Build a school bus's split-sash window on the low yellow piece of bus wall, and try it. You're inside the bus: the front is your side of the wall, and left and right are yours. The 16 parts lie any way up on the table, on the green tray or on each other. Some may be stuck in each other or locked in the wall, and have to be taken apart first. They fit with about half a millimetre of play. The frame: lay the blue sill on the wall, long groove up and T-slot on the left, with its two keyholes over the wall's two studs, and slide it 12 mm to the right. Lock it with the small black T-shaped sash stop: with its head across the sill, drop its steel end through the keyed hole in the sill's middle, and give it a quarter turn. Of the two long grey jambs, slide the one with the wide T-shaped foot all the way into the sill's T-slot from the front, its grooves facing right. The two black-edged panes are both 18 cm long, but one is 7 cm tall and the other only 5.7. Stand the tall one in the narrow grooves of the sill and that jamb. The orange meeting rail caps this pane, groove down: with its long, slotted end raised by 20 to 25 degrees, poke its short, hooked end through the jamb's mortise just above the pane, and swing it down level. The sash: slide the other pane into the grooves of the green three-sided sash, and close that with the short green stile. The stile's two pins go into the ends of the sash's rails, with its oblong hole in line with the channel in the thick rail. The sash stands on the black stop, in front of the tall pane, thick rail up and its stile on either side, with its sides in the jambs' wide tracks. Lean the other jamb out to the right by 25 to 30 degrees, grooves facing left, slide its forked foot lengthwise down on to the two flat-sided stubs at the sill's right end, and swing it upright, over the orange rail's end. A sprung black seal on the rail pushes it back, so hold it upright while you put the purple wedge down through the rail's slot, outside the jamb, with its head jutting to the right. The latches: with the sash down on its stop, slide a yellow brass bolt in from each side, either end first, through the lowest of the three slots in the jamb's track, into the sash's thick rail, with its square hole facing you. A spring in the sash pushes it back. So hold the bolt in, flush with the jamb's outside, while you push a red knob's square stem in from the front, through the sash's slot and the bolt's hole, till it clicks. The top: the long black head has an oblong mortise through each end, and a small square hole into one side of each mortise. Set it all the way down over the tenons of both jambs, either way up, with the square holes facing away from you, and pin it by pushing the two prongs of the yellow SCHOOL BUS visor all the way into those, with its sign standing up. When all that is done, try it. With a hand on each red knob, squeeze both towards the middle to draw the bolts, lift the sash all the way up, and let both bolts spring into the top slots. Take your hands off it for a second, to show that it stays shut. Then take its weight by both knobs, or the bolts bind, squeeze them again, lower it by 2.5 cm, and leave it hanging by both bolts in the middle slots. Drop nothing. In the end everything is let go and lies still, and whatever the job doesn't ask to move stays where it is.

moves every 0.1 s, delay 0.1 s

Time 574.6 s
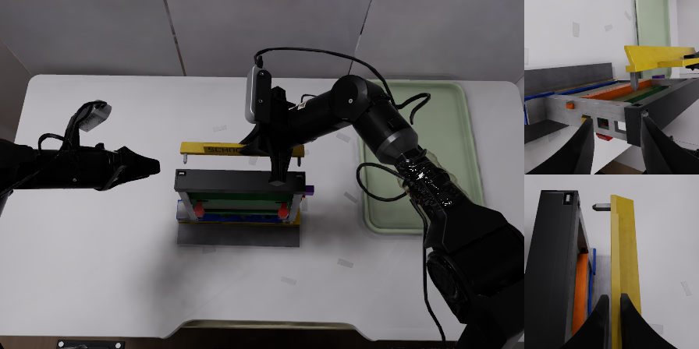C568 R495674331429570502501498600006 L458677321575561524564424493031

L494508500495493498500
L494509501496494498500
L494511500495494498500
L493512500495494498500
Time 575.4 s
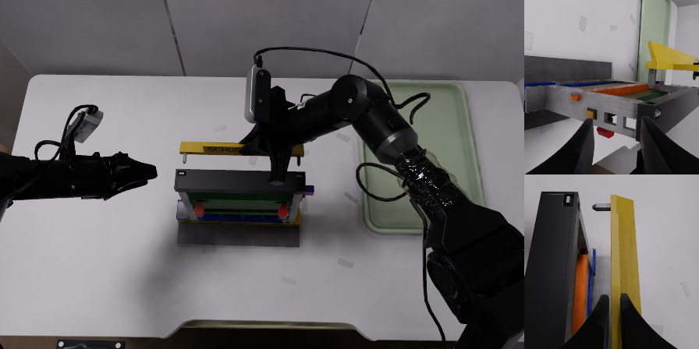C568 R495674331429570502501498600006 L457679320576560526561421504031

L496506502
L496506502
L496506502
L496506502
L496506502
L496506502
L497505502
L498503501
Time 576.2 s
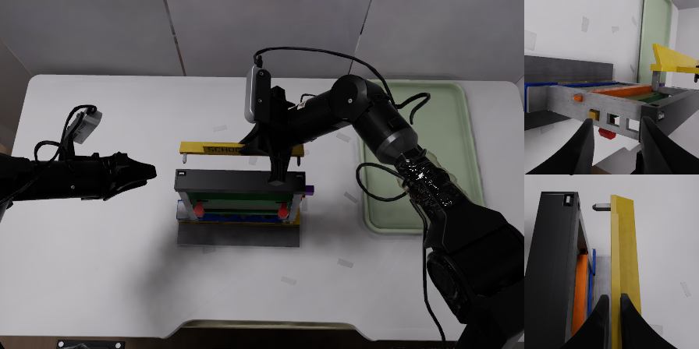C568 R495674331429570502501498600006 L456680320575560527561421505031

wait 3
R500499497
R500500494
R500500493
R500500493
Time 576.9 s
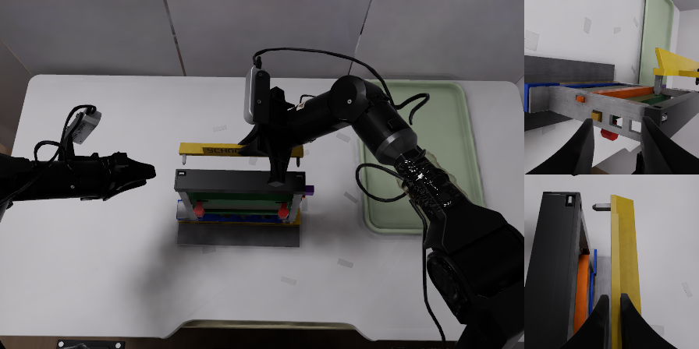C568 R495674329429570501500498600006 L456680320575560527561421506031

R501498494
R501498496
R501498497
R501499498
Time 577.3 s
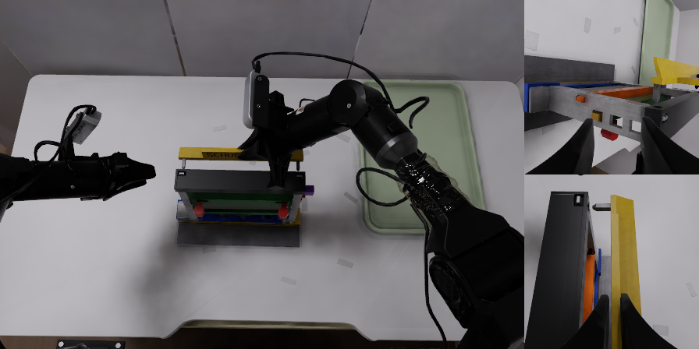C568 R495674328429570501500498600006 L456680320575560527561421506031

R501499499
hold
R501498499
R501498499
R501498499
R501498499
R501498499
hold
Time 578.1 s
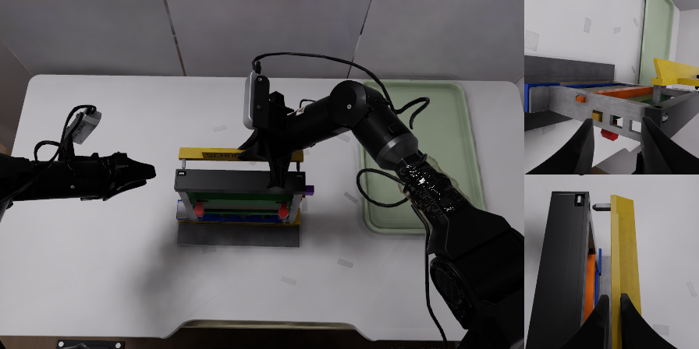C568 R495674328429570502501498600006 L456680320575560527561421506031

hold
hold
hold
hold
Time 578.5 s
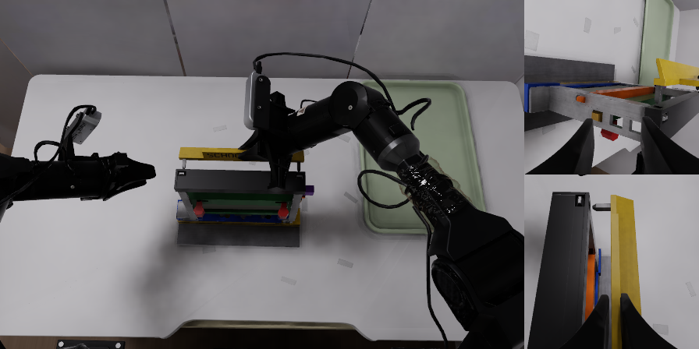C568 R495674328429570502501498600006 L456680320575560527561421506031

R500500498499500500495
R499500496
R499500495
R499499494
R500500494
R500500494
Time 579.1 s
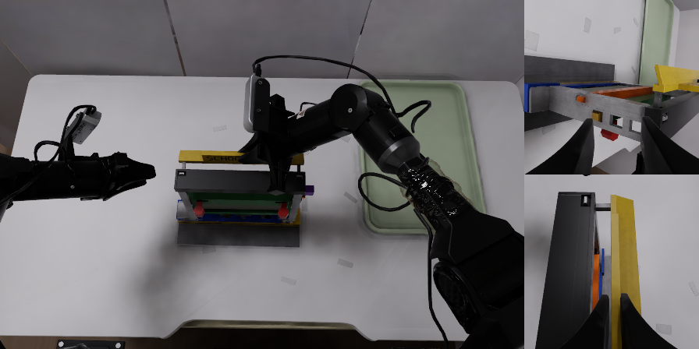C568 R495674326429570502501498600006 L456680320575560527561421506031

R499500495
R499500497
R499501498
hold
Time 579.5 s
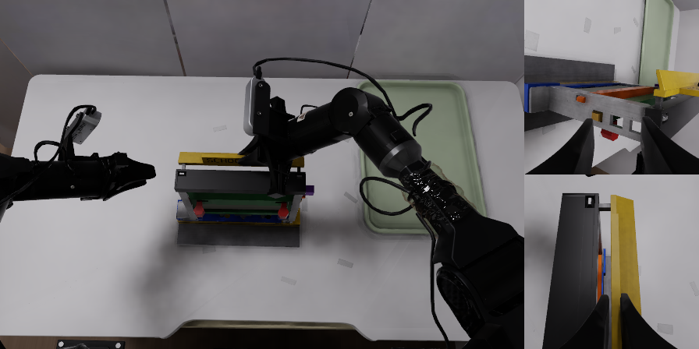C568 R495674325429570502501498600006 L456680320575560527561421506031

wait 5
R500501497
R500501495
R500501494
R499501494
R499501495
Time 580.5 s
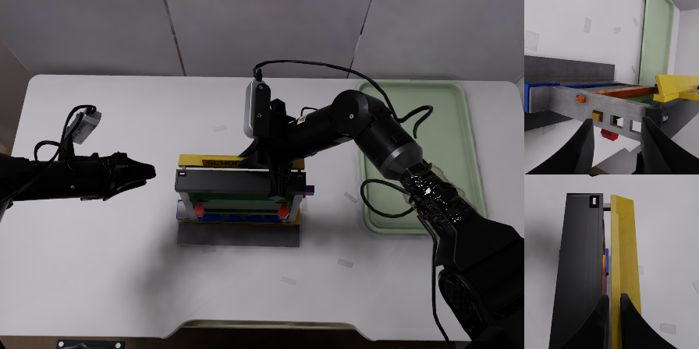C568 R495674324429570502501498600006 L456680320575560527561421506031

R499501495
R500501495
R500501495
R500501496
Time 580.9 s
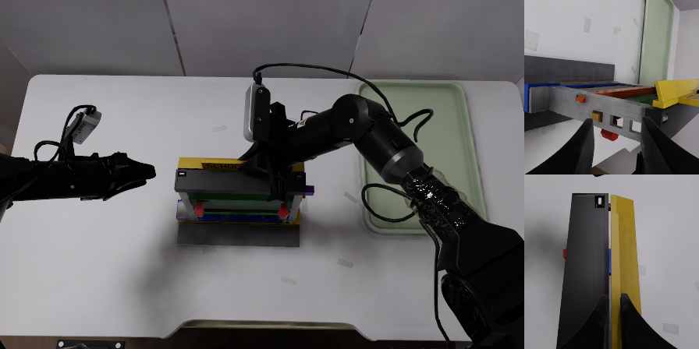C568 R495674323429570503502498600006 L456680320575560527561421506031

R499501496
R499501497
R499501498
R499501498
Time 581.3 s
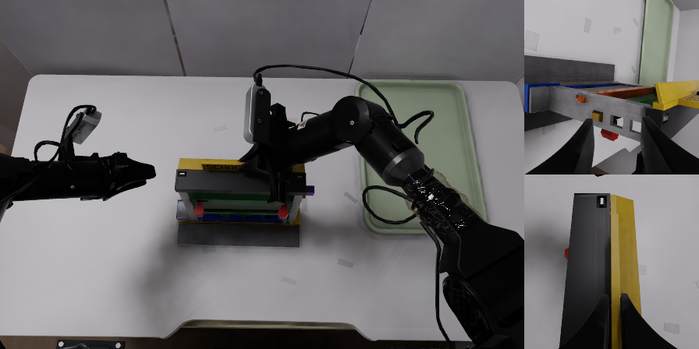C568 R495674322429570502501498600006 L456680320575560527561421506031

R499501498
R499501498
hold
R500501499499500500515
R500501499499500500515
R500500499499500500511
hold
R501500502
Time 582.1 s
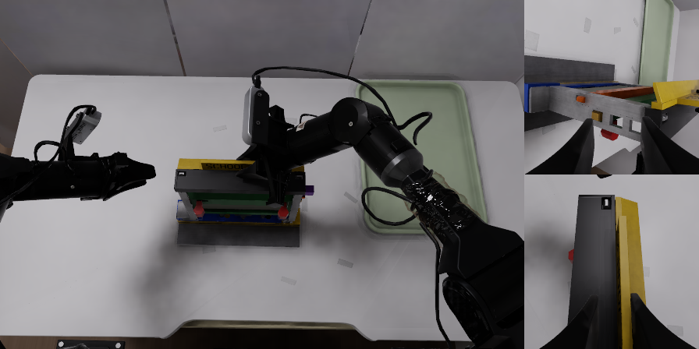C568 R494674321429570502501499600019 L456680320575560527561421506031

R502500502
R502500502
R502500502
R502500502
R502500502
R501500502
R501500502
R501500502
R501500502
R501500502
R501500502
R501500502
R507493502 L497502487506501506500
R514486503 L495504475513502512500
R519480503501500499500 L497505469518502516500
R522476502 L499504470520503517500
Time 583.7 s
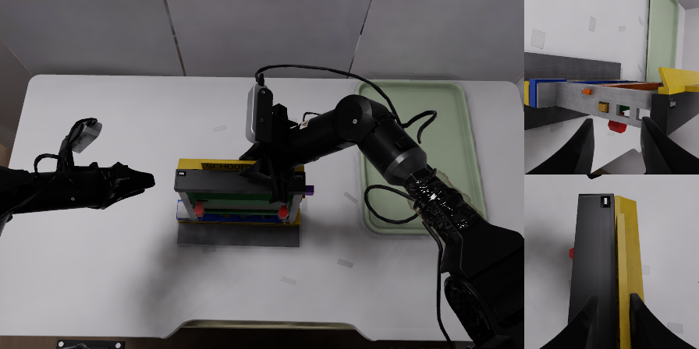C568 R497671322428570501501500600019 L455682314570563533568426498031

R520474490502507501500 L502504476520502517500
R519474479503513503500 L505504479520502517500
R513482481502512503500 L503502487514501512500
R511488480503514505500 L504502490514501512500
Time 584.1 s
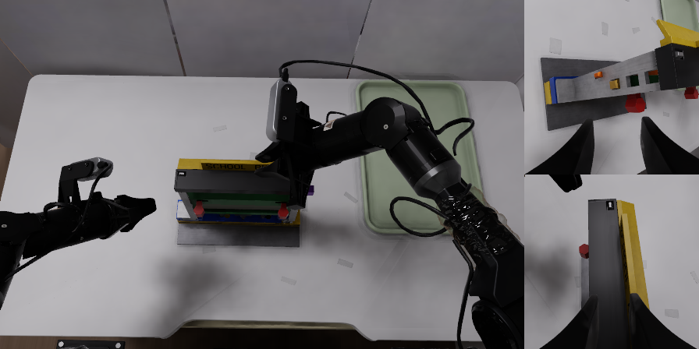C568 R503662316427568509511499599019 L455683307560566545579441483031

R511493477503517506500 L505502489517501513500
R512498473503520508500 L508505487520502515500
R512500473504522510500 L508506488522502515500
R513506477504522510500 L511507489522504514500
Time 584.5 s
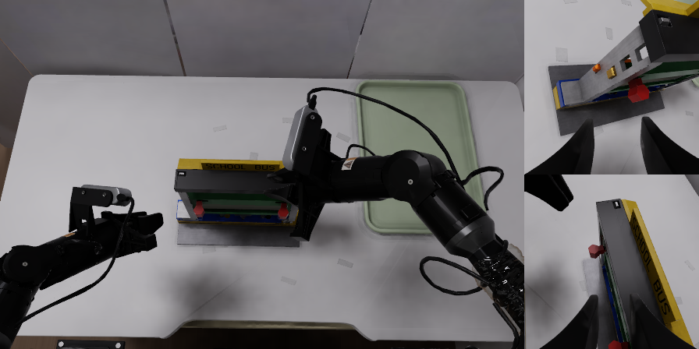C568 R507662306426563525529497596019 L459685302552565555585457470031

R513512480505522510500 L514508491523504512500
R514517485505522511500 L518508496523505511495
R515521489505522511500 L520506502524505510495
R517526493505522510505 L520503510525504509500
